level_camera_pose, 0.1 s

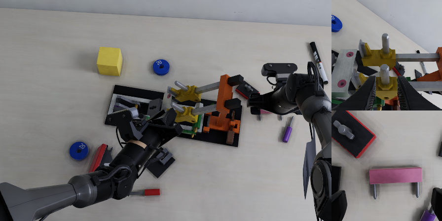R 286 894 405, -2 98 22, 100 3 -1, 91. L 1 785 335, 49 36 80, 71 -69 -12, 25. Camera 951, 0 91 41, 100 0 0
R571724351498598522600503499091 L500696334549536580571431488025

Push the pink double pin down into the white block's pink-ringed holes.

R573723353499598518600501501092 L500696334549535580571431487026
